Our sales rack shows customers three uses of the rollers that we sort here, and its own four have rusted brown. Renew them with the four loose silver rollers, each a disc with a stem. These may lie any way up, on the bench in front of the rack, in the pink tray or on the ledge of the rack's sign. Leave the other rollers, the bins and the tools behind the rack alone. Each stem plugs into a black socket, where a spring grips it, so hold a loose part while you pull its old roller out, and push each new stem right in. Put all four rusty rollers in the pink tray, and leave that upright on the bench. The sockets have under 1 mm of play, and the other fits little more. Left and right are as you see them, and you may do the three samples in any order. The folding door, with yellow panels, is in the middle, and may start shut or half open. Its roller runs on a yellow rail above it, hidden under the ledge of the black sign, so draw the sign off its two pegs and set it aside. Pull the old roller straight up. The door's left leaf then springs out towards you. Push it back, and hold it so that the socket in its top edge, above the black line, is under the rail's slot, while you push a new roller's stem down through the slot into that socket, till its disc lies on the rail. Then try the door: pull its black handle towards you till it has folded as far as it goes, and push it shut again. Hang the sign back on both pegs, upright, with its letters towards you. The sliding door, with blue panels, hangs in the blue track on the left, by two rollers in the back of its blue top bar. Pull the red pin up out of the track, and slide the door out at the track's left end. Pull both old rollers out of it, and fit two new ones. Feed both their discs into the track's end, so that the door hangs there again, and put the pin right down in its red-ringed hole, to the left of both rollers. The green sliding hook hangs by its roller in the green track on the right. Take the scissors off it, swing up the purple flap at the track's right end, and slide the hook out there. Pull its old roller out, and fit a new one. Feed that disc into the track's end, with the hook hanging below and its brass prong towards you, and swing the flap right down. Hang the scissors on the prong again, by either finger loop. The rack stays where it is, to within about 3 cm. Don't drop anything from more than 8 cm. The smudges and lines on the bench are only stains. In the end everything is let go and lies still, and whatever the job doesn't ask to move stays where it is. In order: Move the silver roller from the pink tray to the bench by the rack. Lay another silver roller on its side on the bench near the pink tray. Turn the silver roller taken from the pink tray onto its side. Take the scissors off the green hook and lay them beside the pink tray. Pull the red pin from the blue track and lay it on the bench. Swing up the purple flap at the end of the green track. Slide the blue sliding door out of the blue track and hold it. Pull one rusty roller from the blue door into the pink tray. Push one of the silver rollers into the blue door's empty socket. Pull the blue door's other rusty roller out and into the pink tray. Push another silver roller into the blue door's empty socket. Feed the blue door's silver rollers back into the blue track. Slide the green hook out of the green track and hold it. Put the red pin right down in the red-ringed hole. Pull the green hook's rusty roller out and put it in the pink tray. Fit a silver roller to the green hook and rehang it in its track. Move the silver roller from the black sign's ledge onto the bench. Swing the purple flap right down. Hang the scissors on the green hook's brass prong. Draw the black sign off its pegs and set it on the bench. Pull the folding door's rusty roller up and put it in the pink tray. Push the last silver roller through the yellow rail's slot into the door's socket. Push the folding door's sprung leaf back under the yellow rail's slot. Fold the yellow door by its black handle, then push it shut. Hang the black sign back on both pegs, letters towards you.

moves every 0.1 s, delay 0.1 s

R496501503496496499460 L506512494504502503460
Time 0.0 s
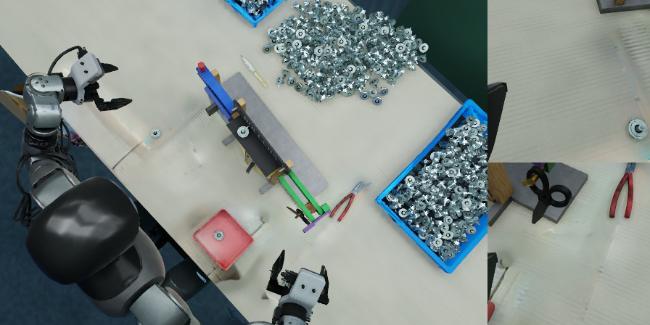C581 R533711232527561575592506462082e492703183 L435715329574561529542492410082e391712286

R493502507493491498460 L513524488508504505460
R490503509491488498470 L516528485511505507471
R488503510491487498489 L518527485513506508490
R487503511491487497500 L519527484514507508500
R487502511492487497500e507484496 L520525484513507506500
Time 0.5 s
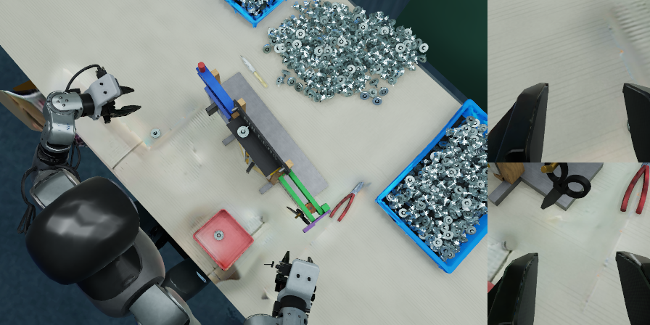C581 R530712235519570569597499475039e495700182 L441728323571563531536506407038e393718276

R487503512492487497500e508483496 L521524482513508505500
R486504512491487498500 L522524480513509504500
R486505511492488499500 L522522480512509504500
R483507512490486498500 L519521479509513499500e493496475
R481509513488484497500 L514523477505516495500
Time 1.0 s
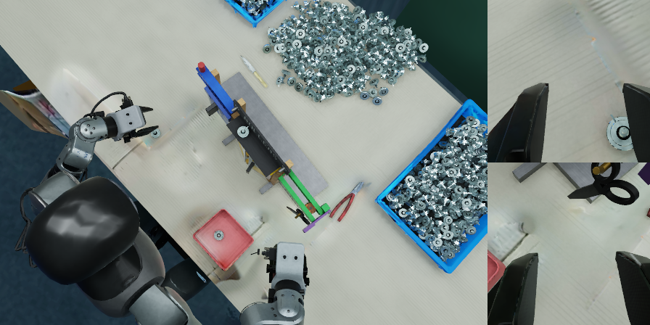C581 R524714240508578561600494495039e499693183 L449739314570563533524523406038e393720264

R478511515487482497500 L504518481498516489500
R477514514486482498500 L498509487494515485500
R475516513486482499500 L490504495492511485500
R475517511486483499500 L485502498491509486500
R474519509486482499500e515484520 L485501500492507489500
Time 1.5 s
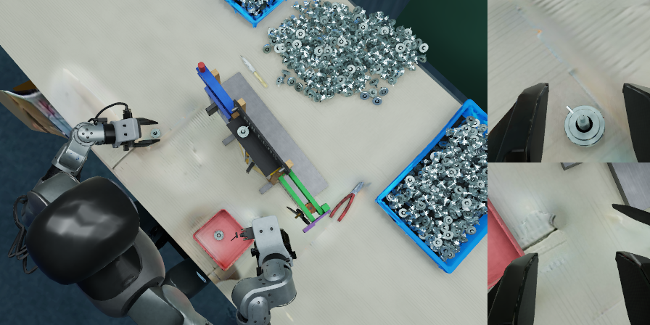C581 R515718246498588548597490522039e506687188 L448746309583553514508514401038e390718260

R473521507485482499500e514486523 L486499502493506490500
R471523505486481501500 L489499502494505492500
R472524504487481502500 L491499501495504493500
R474523502488481502500 L493499500497502494500
R476521503490480501500 L494498501498501496500
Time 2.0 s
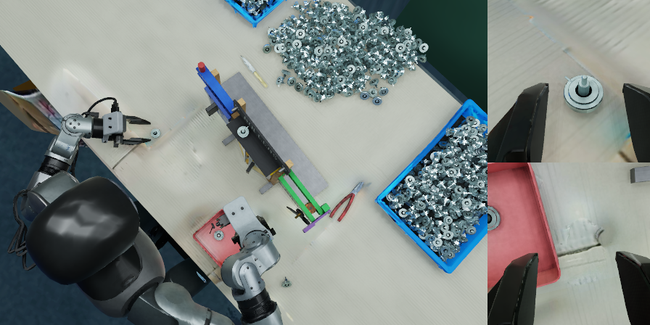C581 R503727251487595527584496554039e512684199 L442747309590543501501502400038e389718263

R478521500492479501500 L496497501499501497500
R479520498494478502500 L498497501
R482518497497478502500 L499497501
R482516497499477503500 L499498500
R485514495501477503500 L500497500
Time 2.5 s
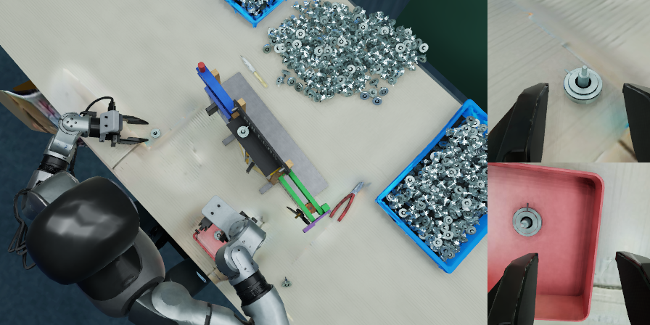C581 R494735250478597513565505576039e513684204 L441747310591542500500501400038e389718264

R487513493502478503500 L500497500
R492507495502485502500 L500497500
R493505496503486502500 L500497500
R495505495503487502500 L500497500e495496503
R495506494503486503500 L500497500e495496503
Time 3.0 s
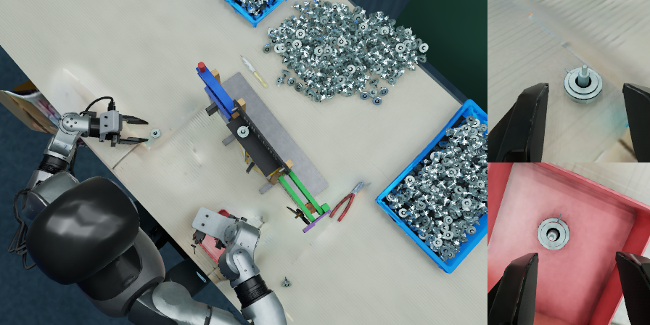C581 R489740247471595508543505590039e513684202 L441747310591542500500501400038e389718264

R496503497502490502500 L501498499
R497502497502492501500 L501498499
R498502497502493501500
R498502496503492501500 L500498500
R498502497503492501500 L500498500
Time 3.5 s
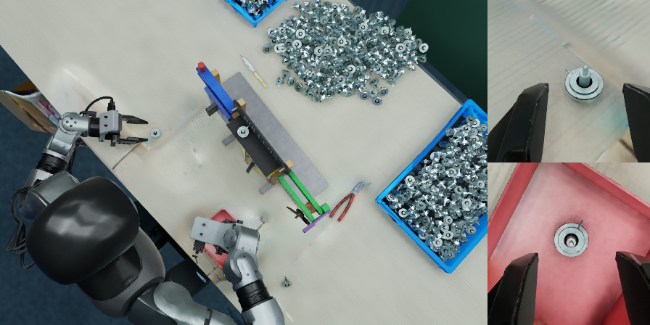C581 R487742244467594506529504596039e512684199 L441747310591542500500501400038e388717265

R498502497503492501500
R498502498503493501500 L500498500
R499501499502496501500 L501498500
hold
hold
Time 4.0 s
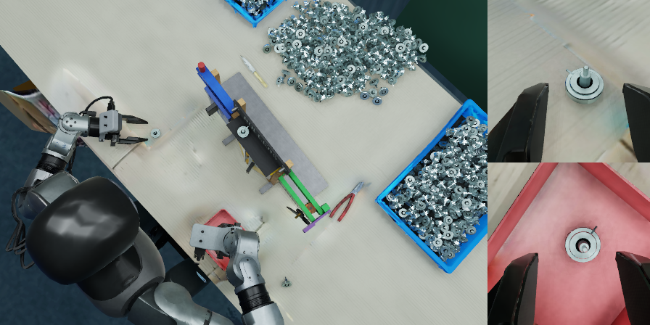C581 R486743242465593505520502598039e511683197 L441747310591541500500501400038e388717265

hold
hold
hold
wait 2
R501507502 L504504499499501499500
R502514503 L507508499
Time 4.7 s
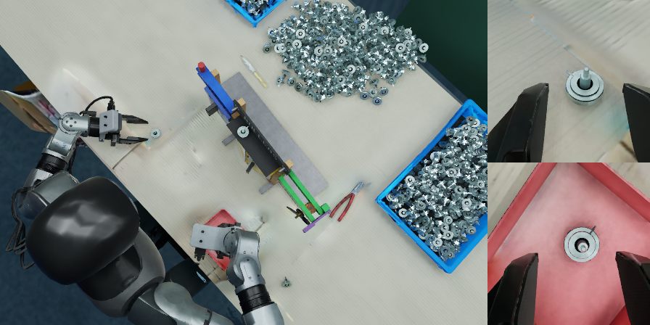C581 R487743243465593506520501598039e511684197 L441747310591541500500501400038e388717265

R502517502501500499500 L508511500
R502515501 L506512499
R501512501 L505511499
R500508501 L503508499
R499507500 L503507499
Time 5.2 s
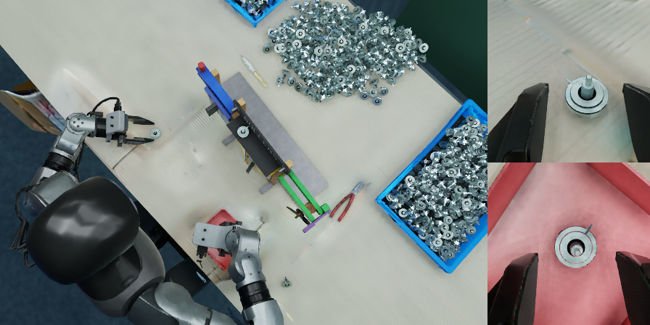C581 R487749244466594507521500598039e511687198 L445750310592539499499500400038e390719266

R498507500 L503506499
R498508500 L503507499
R498507500 L503507499
R498507500 L503507499
R498505500 L502505499
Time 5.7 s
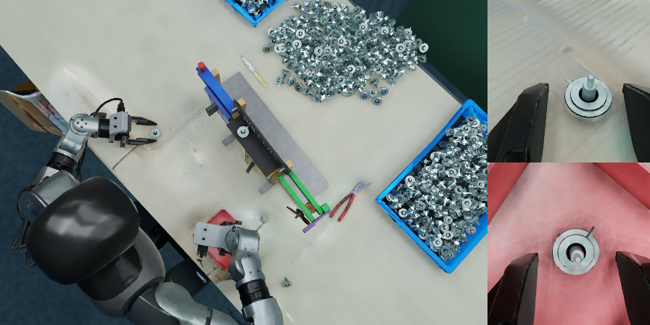C581 R487752244466594507521500598039e511689199 L446752310592539499499500400038e391719266

R499503499 L501504499
R499502499 L500503499
R499502499500500500461 L501503499500500501462
R499502499500500500461 L501502499500500501462
R500502500500501500476 L501502499500500501477
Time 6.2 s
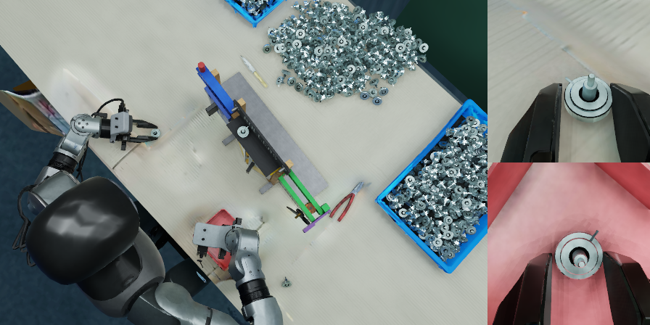C581 R487752244465593506519501598024e511689199 L446752310592540499499500400024e392720266

R500502500500501500477 L501502499500500501477
R500502500500501500477 L500502499500500501477
R500502500 L500502499
R500502500 L500502499
R500502500 L500502499
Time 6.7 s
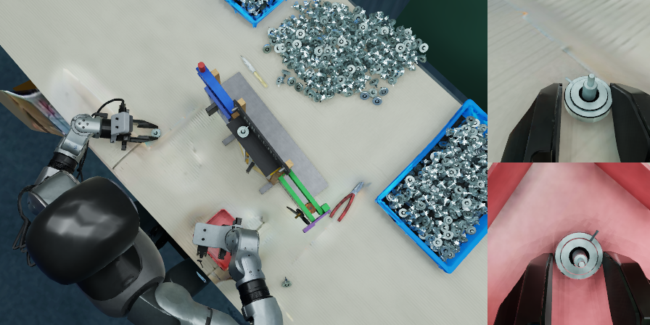C581 R487752244465593506519500598024e511688199 L447752310592540500499501400024e391719266

R500502500 L500502499
R500502500 L500502499
R500502500 L499502499
R500502500 L499502499
R500502500 L499502499
R500502500 L499502499
R500502500
R500483500 L496491499
R501464500 L493480499
R494458513 L494480501
R486466525500501502490 L500484504
R486475527499503502490 L501493503
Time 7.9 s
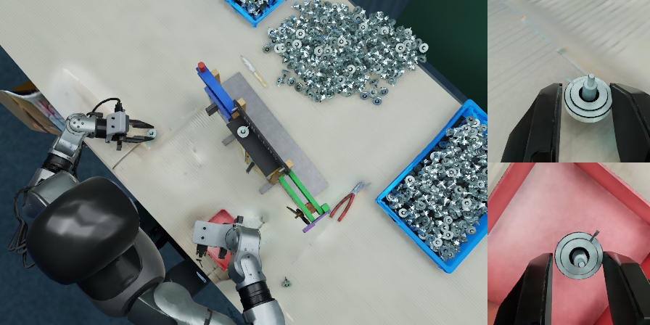C581 R486741248466594508520499598024e512685202 L445749309591542499499500400024e389718265

R487487528498505502490 L500495502
R486497531498505502490 L500495502
R486503534498505502490 L500495502
R490509533497507501490 L500495502
R491513535498508500490 L501495502
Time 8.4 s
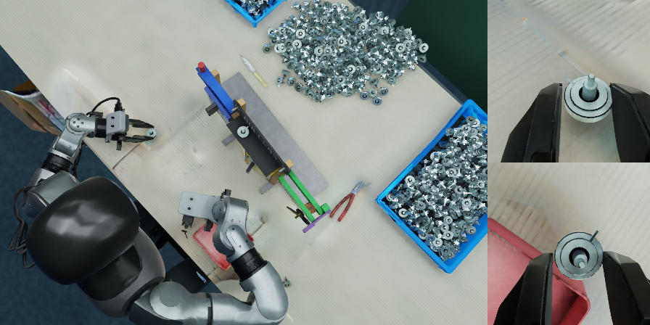C581 R479739262462592508525502597024e512691217 L445748309591542499499500400024e389718265

R492514536500508500490 L501496502
R495515534501509498490 L500497501
R498515530502508497490 L500497501
R500513526502507497490 L500498501
R500510522502506497490
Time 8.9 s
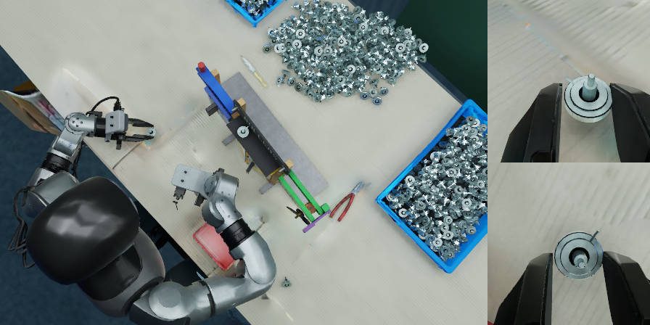C581 R475745275463592511535503594024e508697229 L445748310591541499499500400024e389718265

R500507519502505498490
R500504514502503498490
R501504508
R500504505
R500505504
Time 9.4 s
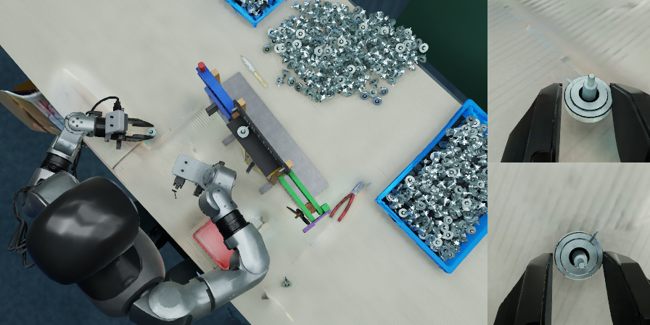C581 R475749280465593514541501591024e505699232 L445747310591541499499501400024e389718265

R499503503
R499503503
R498503503
R498505502
R498505502
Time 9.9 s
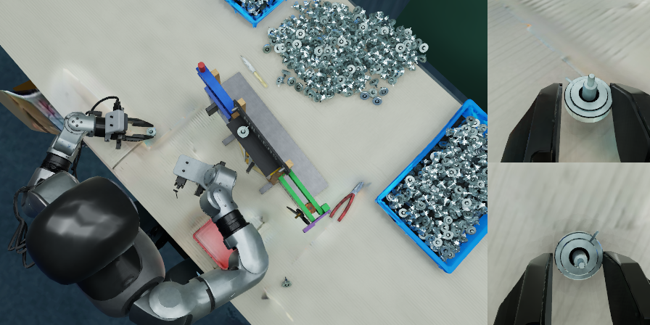C581 R475752280466593514541501591024e504700232 L445747310591541500499501400024e389718265

R498502503
R498500503
R498499503501499500515
R498498503501499500515
R498498502501500500512
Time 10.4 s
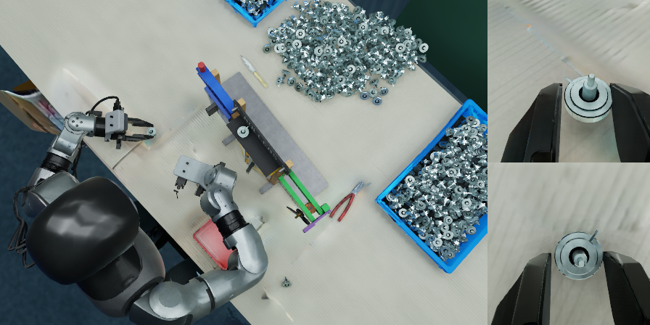C581 R475753280465593514540501592036e504700232 L445747310591541500499501400024e389718265

R498499502
R498498502
R499498502
R498498502
R498498502
R498499502
R498499502
R498498502
R498498502
R498499502
R498498502
R498498502
R498499502
R498499502
R498498502
R498498502
R498498502
R498499502
R498499502
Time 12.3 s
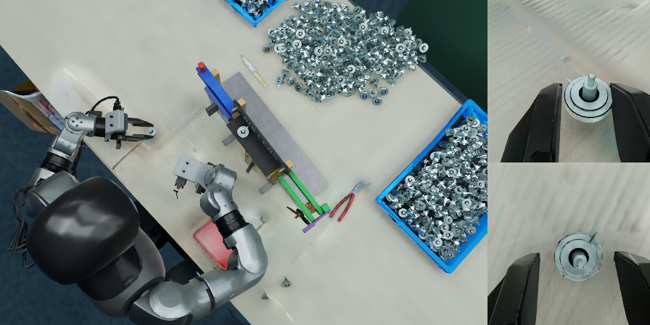C581 R475753280465593515541501591037e504700232 L445747310591541500499501400024e389718265

R499498502
R499499502
R501482501
R504466500
R502467500505495494500
R500479499508492489500
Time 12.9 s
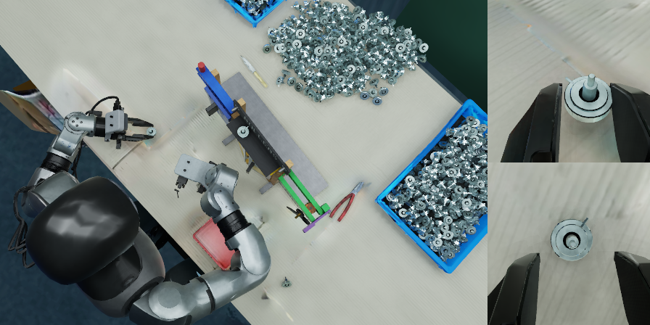C581 R477745280468593516540498592037e506697232 L445747310591541500499501400024e389718265

R499488499511489485500
R502491500513489484500
R502491501515488485500
R502491501515488486500
R501490501516487487500
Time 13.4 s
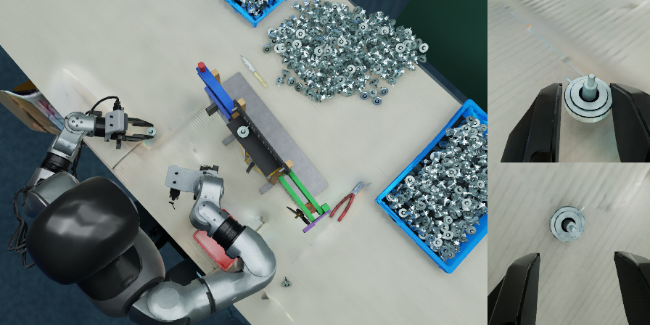C581 R477742279483595527524478594037e508694231 L445747310591541500499501400024e389718265

R500490501517486488500
R500491502518486490500
R498491502519485492500
R496491502519484496500
R494493501519484499500
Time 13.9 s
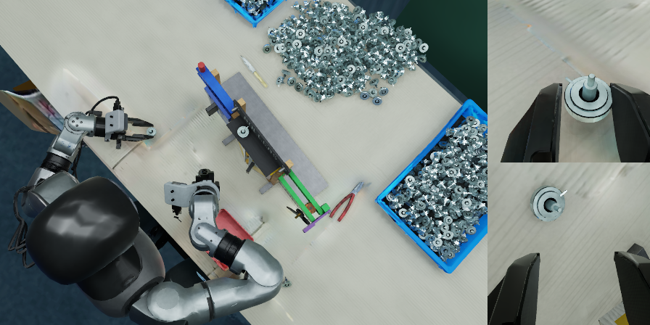C581 R479739279491588548502452588037e511691225 L445747310591541500499501400024e389718265

R492494501520485503500
R490494501520486506500
R489496502519489510500
R490498502518493513500
R490501502515500515500e494513479
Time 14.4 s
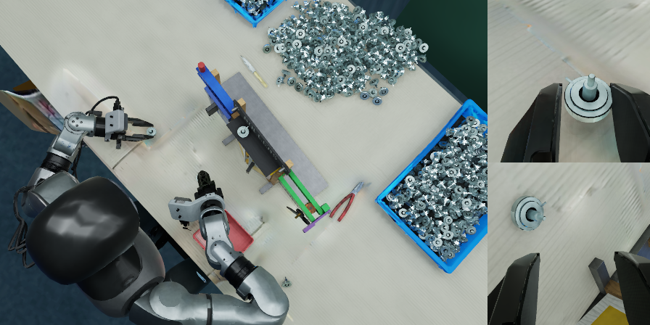C581 R478738278476570567493430571037e513690212 L445747310591541500499501400024e389718265

R492502502513506516500e492517482
R496498504504516523500
R499496504494523531500
R499496503487527538500
R498495503486528540500
